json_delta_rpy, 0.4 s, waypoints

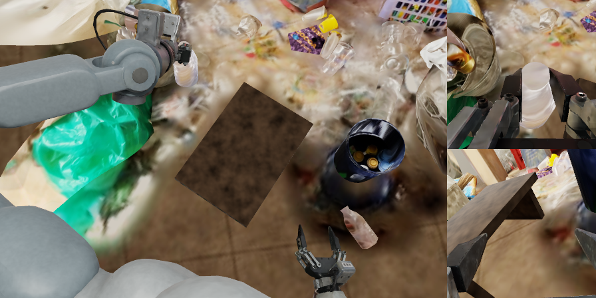R 312 -100 169, 80 55 -24, 43 -81 -40, 88. L 512 377 351, 64 11 -77, 24 -97 6, 25. Camera 113 52 1189, 25 14 -96, 48 -88 0

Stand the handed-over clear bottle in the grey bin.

{"right": {"position": {"x": -42.1, "y": -53.5, "z": -35.9}, "rotation": {"roll": -18.4, "pitch": 16.9, "yaw": -10.7}, "grip": 0.87}, "left": {"position": {"x": 0.7, "y": 78.8, "z": -7.0}, "rotation": {"roll": 1.6, "pitch": -11.2, "yaw": 24.3}, "grip": 0.00}}
